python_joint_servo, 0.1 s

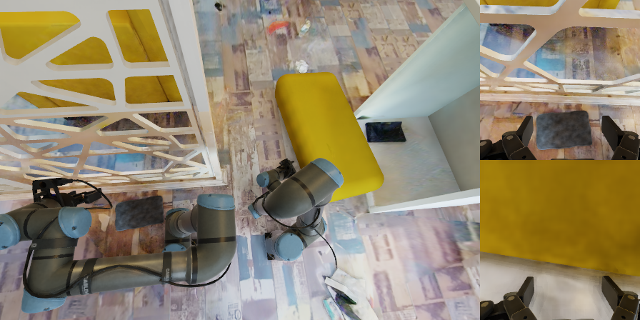R joints -60 -113 -150 -21 33 106, 417 -423 12, 30 -81 -51, -94 -35 1, 87. L joints -1 -61 -102 -106 62 86, 267 517 427, 50 -1 -87, 3 -100 3, 87. Camera 71 -1 1217, 33 -6 -94, -9 -100 4
right.servo_j([-1.045, -1.970, -2.616, -0.367, 0.573, 1.857])
right.gripper.move(0.087)
left.servo_j([-0.023, -1.071, -1.782, -1.847, 1.080, 1.501])
left.gripper.move(0.087)

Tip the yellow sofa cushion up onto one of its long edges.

right.servo_j([-1.053, -1.975, -2.618, -0.350, 0.571, 1.845])
right.gripper.move(0.088)
left.gripper.move(0.088)
